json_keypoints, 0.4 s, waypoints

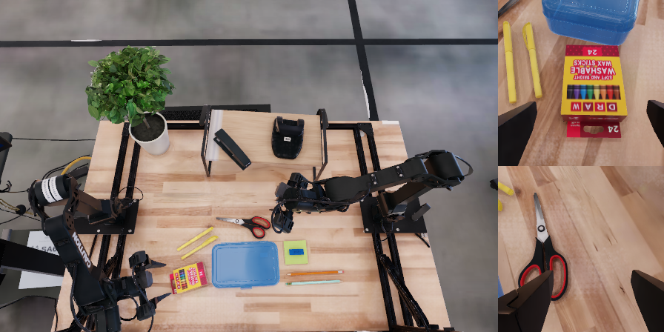R 10 -83 135, 25 57 -78, 92 -40 0, 55. L -213 256 85, 22 -71 -67, -96 -29 0, 79. Camera -291 14 1051, 42 -1 -91, -1 -100 1
{"right": {"points": [-19.8, -151.7, 229.0, -23.9, -68.2, 135.1, 44.4, -98.1, 135.2]}, "left": {"points": [-239.3, 341.3, 165.4, -260.5, 241.8, 84.9, -166.2, 270.9, 84.6]}}

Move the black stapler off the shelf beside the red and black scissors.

{"right": {"points": [71.3, -48.4, 302.1, 99.5, 31.4, 209.2, 151.7, -22.5, 209.0]}, "left": {"points": [-239.3, 341.3, 165.3, -261.2, 241.7, 84.9, -165.9, 271.0, 84.3]}}
